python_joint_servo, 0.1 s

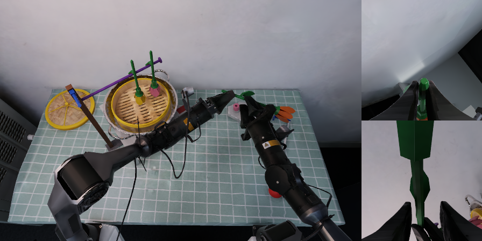R joints 22 56 -35 31 -15 76, 334 -202 332, 97 24 -7, -13 24 -96, 27. L joints -45 111 -74 18 -54 -76, 357 -150 347, 46 -83 31, -58 -2 81, 7. Camera -17 -15 849, 50 1 -87, 1 -100 0
right.servo_j([0.380, 0.984, -0.606, 0.535, -0.264, 1.323])
right.gripper.move(0.027)
left.servo_j([-0.783, 1.938, -1.294, 0.317, -0.939, -1.323])
left.gripper.move(0.007)

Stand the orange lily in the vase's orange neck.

right.servo_j([0.371, 1.001, -0.609, 0.469, -0.301, 1.393])
left.gripper.move(0.000)
